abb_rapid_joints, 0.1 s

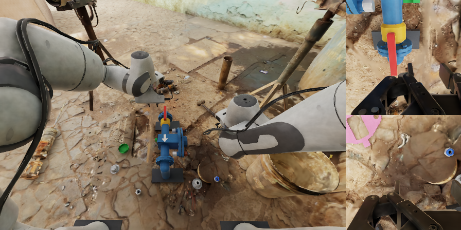R joints 7 -4 -3 -158 -20 156 -50, 398 -287 281, 6 -13 -99, -94 31 -10, 76. L joints -7 21 -11 -113 9 143 -26, 623 115 345, 17 -1 -99, -1 100 -1, 44. Camera 60 -12 919, 64 1 -76, 1 -100 -1
T_ROB_R: MoveAbsJ [7.4,-4.1,-2.8,-158.1,-20.1,156.3,-49.9], vmax, fine, tool0;
T_ROB_R: g_MoveTo 76.4;
T_ROB_L: MoveAbsJ [-7.3,20.7,-11.1,-113.2,9.3,143.5,-26.4], vmax, fine, tool0;
T_ROB_L: g_MoveTo 44.4;

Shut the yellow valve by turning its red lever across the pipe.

T_ROB_R: MoveAbsJ [8.6,1.2,-2.6,-156.1,-15.9,158.8,-58.0], vmax, fine, tool0;
T_ROB_R: g_MoveTo 76.5;
T_ROB_L: MoveAbsJ [-9.7,29.0,-10.3,-102.3,10.9,139.1,-29.0], vmax, fine, tool0;
T_ROB_L: g_MoveTo 44.9;
